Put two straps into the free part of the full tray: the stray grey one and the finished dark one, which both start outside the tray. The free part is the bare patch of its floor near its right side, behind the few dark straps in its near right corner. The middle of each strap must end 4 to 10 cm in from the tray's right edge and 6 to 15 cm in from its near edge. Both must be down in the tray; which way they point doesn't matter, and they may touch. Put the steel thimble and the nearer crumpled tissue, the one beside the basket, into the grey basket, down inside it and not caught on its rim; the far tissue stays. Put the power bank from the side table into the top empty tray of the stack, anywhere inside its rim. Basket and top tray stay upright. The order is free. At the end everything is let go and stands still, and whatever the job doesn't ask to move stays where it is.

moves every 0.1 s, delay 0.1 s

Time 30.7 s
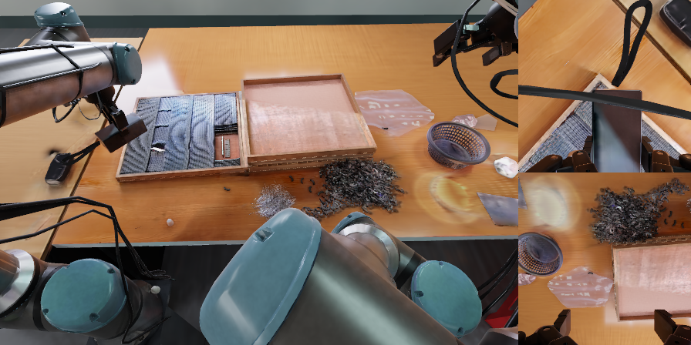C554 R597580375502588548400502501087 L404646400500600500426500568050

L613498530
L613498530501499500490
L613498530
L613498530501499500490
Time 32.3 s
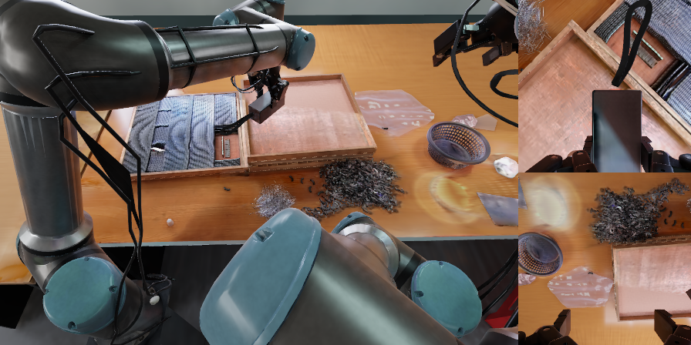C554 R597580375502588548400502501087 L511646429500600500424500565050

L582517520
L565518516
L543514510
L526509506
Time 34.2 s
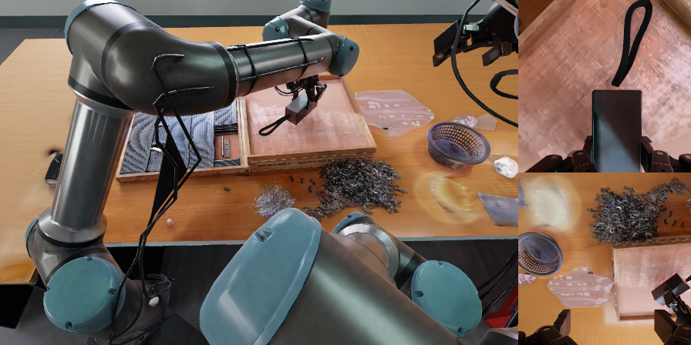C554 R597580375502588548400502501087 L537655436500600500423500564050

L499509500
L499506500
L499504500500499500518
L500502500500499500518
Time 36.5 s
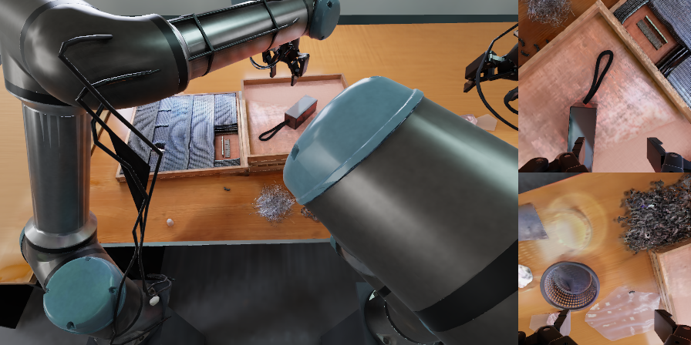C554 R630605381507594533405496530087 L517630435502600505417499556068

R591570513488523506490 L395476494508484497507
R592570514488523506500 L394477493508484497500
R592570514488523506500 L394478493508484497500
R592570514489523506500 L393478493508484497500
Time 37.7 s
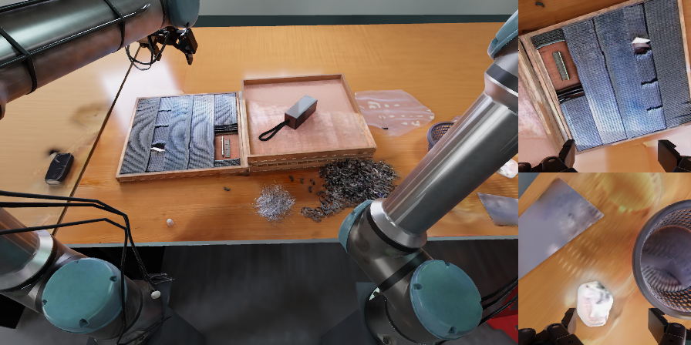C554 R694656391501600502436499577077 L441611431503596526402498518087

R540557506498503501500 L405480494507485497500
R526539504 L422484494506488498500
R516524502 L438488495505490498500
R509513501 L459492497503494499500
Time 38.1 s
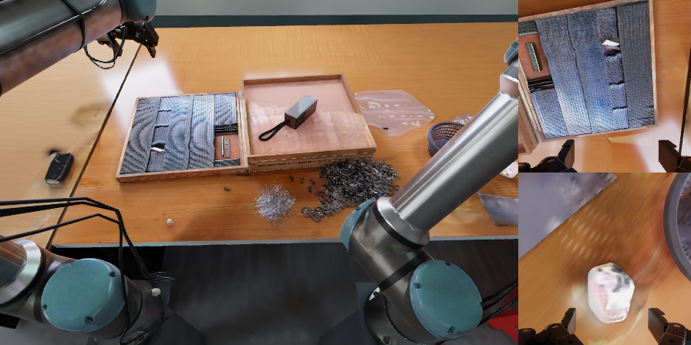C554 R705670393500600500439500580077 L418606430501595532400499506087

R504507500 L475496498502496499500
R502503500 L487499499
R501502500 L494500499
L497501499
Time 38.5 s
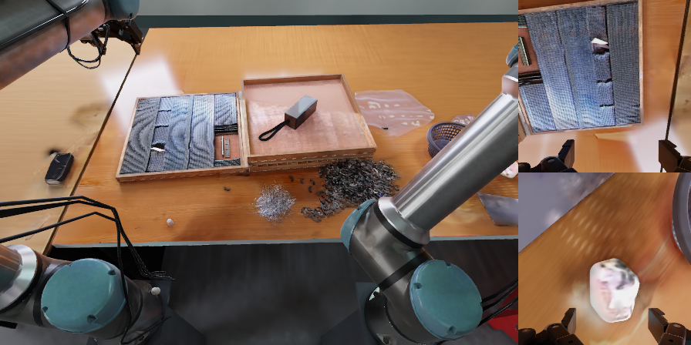C554 R707673393500600500439500580077 L410604429501594535400500502087

L499502499
hold
hold
hold
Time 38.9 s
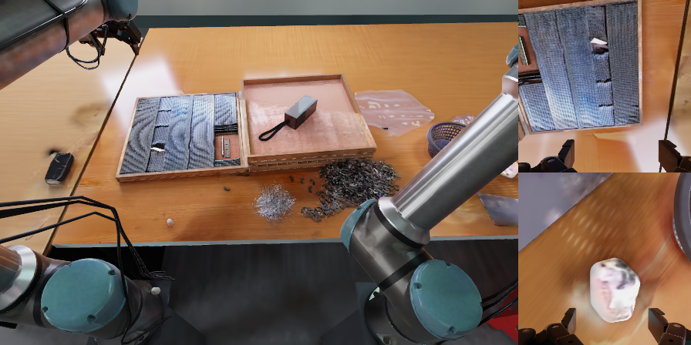C554 R707673393500600500439500580077 L410604429501594535400500501087

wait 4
R496501498
R493502497
R490504496
R488505496
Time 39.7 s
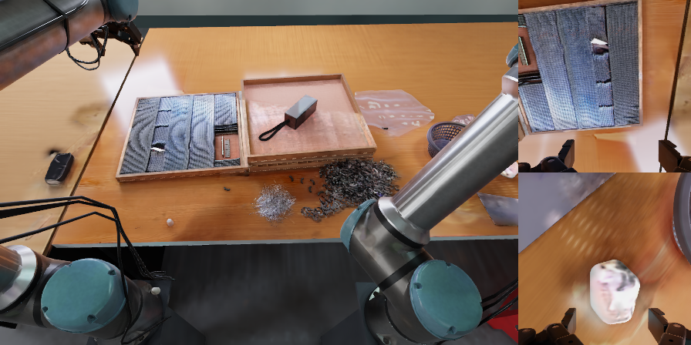C554 R706673392500600500439500580077 L410605429501594535400500501087

R487506496
R489505496
R490507497
R491509497
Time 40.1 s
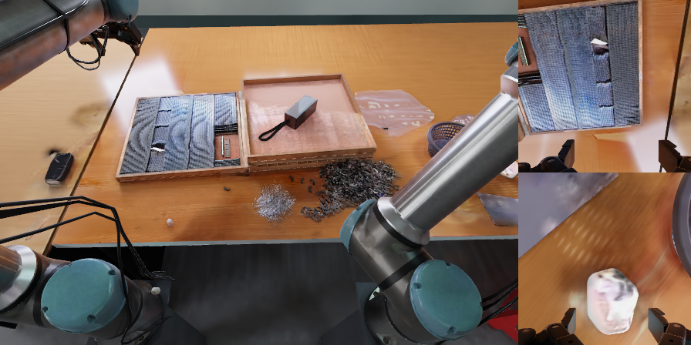C554 R703674391500600500439500580077 L410605429501594535400500501087

R493509498
R495511499
R497513499
R498514500
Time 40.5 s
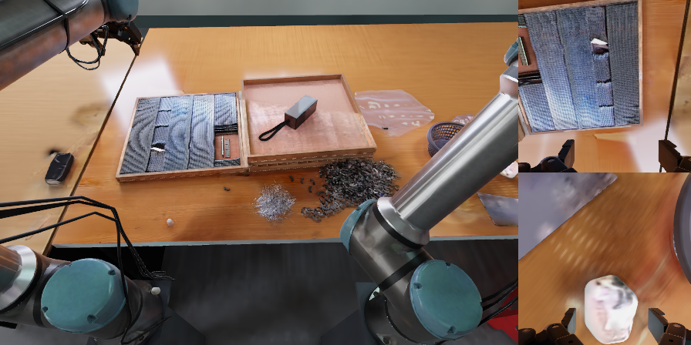C554 R701676391500600500439500580077 L410605429501594535400500501087

R499517500
R499518500
R499518500
R499516500
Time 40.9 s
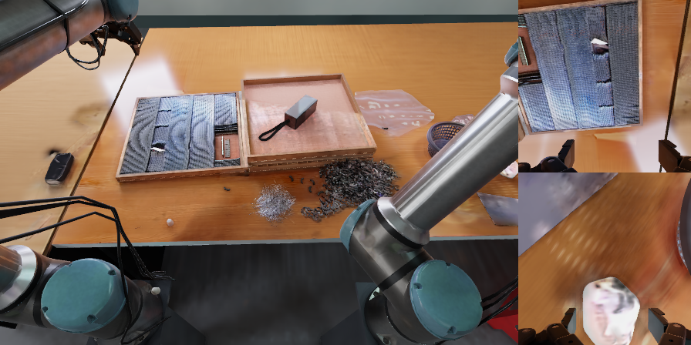C554 R701679391500600500439500580077 L410605429501594535400500501087

R499515500
R500512500
R500510500
R500509500
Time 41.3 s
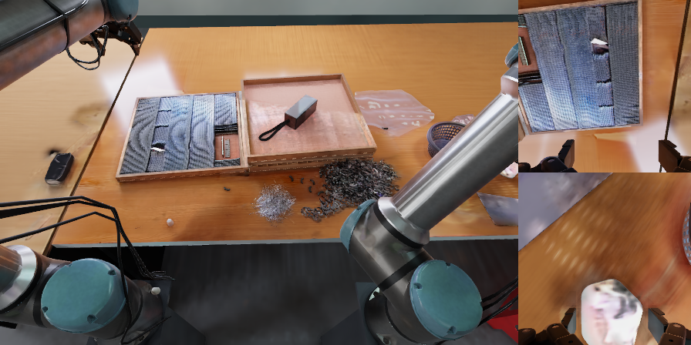C554 R701682391500600500439500580077 L410605429501594535400500501087

R500507500
R500507500
R500506500
R499506500
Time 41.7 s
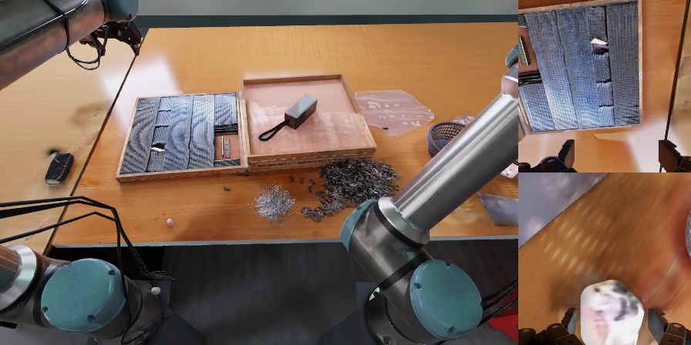C554 R701684391500600500439500580077 L410605429501594535400500501087

R499505500
R499505500
R500505500
R500505500
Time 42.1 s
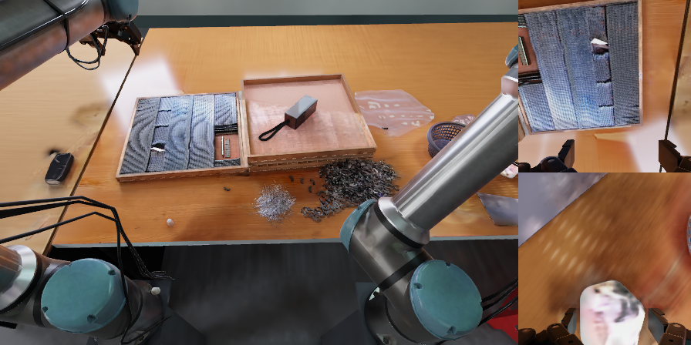C554 R701684391500600500439500580077 L410605429501594535400500501087

R500505500
R500505500
R500505500
R499505500
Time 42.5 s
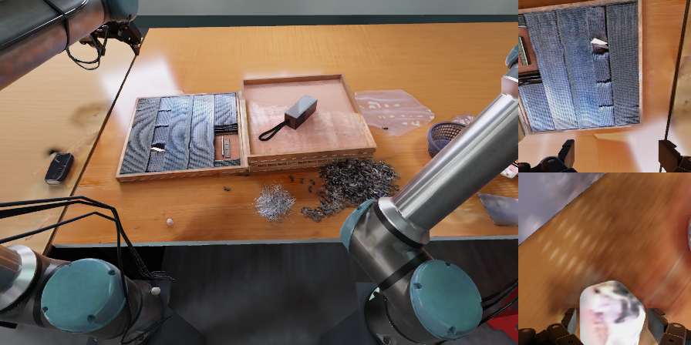C554 R701685391500600500439500580077 L410605429501594535400500501087

R499505500
R499505500
R500505500
R500505500
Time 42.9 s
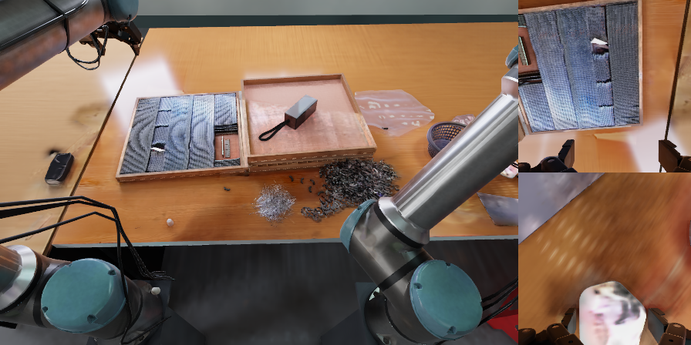C554 R701686391500600500439500580077 L410605429501594535400500501087

R500505500
R500505500
R500505500
R499506500
R499506500
R499507500
R500500500
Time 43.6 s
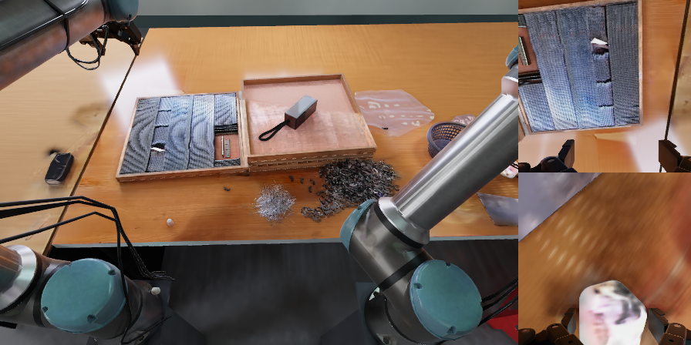C554 R701686391500600500439500580077 L410605429501594535400500501087

hold
R500499500
hold
R500498500
R501496500
R500497500500500499480
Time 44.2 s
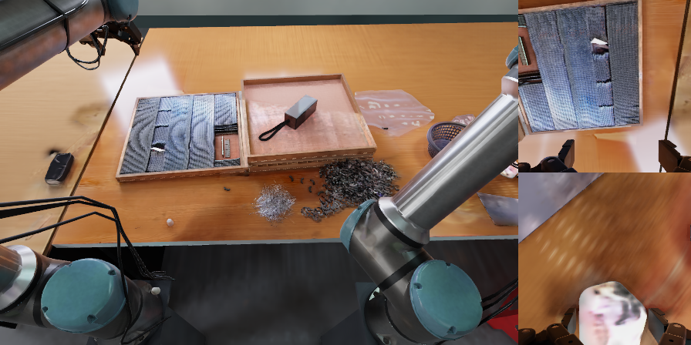C554 R701686391500600500439500580077 L410605429501594535400500501087

R501497500500500499480
R501498500500500499480
hold
R500500500500500500492
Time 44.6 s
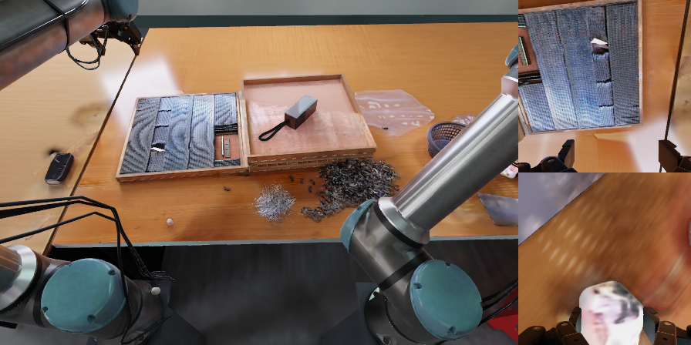C554 R701685391500600500439500580066 L410605429501594535400500501087

R500500501500500500492
R500489501500500500460
R500478500500500500460
R500457500500500500460
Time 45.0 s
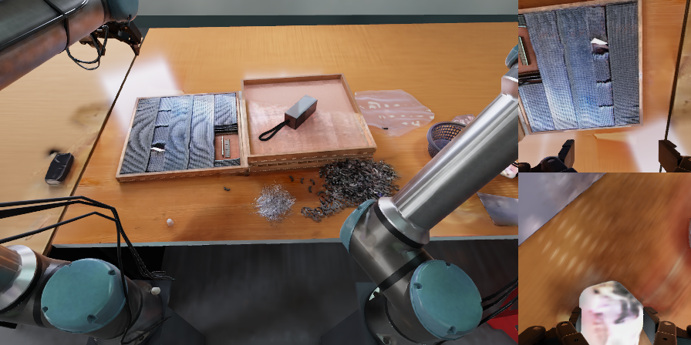C554 R701685391500600500439500580066 L410605429501594535400500501087

R501440500
R489428504501498500490
R477422508501496500490
R454437515501492500490
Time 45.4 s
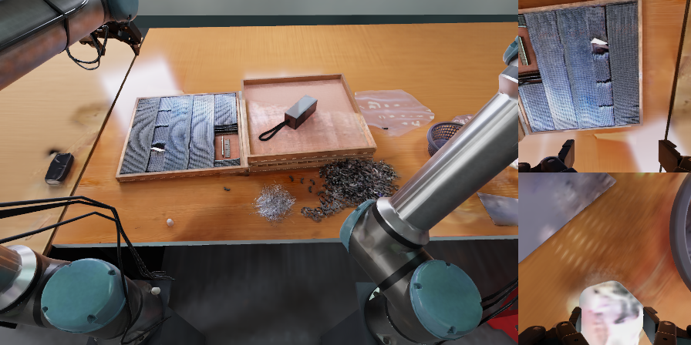C554 R700672391500600500439500579066 L410605429501594535400500501087

R434455522501489500490
R420475527500487500490
R410491529500486501490
R413502529500486501490
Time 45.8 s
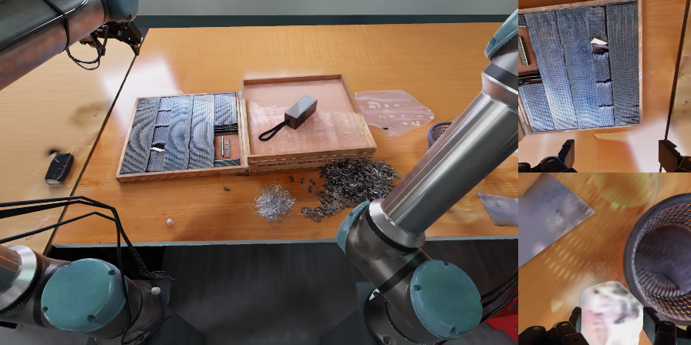C554 R687660396500600500433500574066 L410605429501594535400500501087

R418509527500487500490
R434513522500491500490
R448514517500494500490
R466511511500497500490
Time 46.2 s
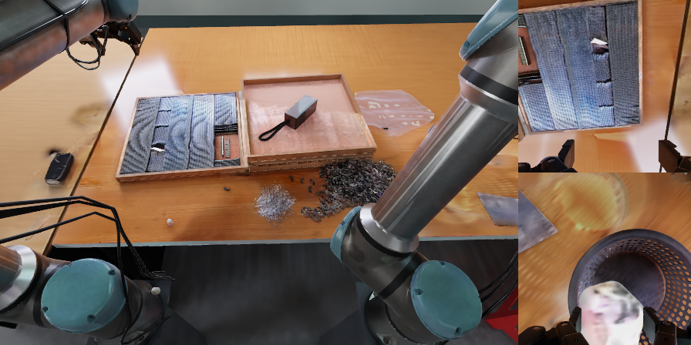C554 R667661402500600500426500567066 L410605429501594535400500501087

R480508506
R489505503
R495503501
R498501501
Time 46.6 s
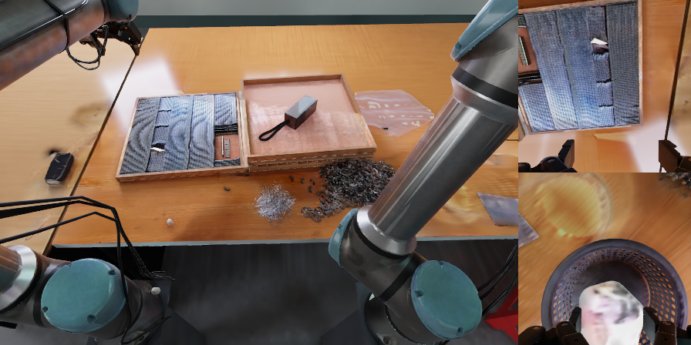C554 R661663404500600500424500565066 L410605429501594535400500501087

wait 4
R499511501
R499521502
R498535503
R498547502
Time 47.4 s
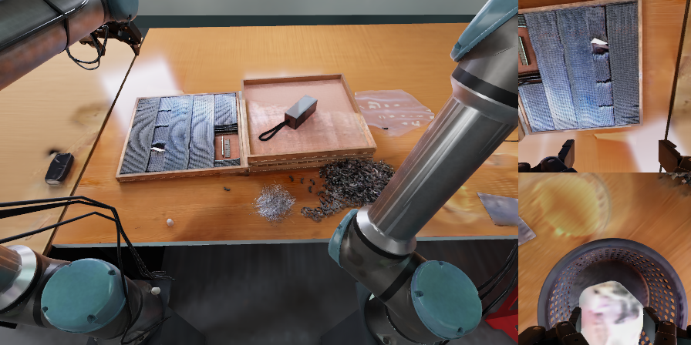C554 R661665405500600500424500565066 L410605429501594535400500501087

R498548501
R499546501
R499539500
R499532500
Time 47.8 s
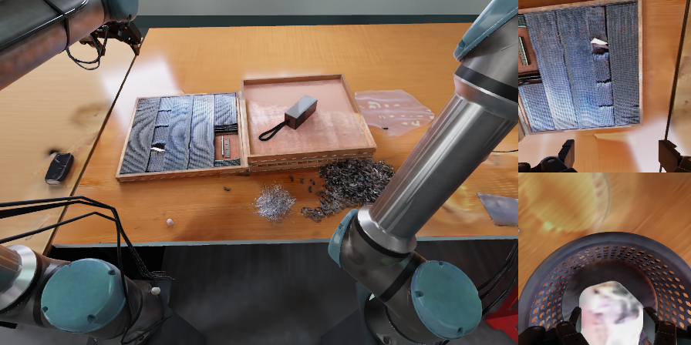C554 R660675405500600500424500565066 L410605429501594535400500501087

R499522499
R499514499
R499508499
R499505499
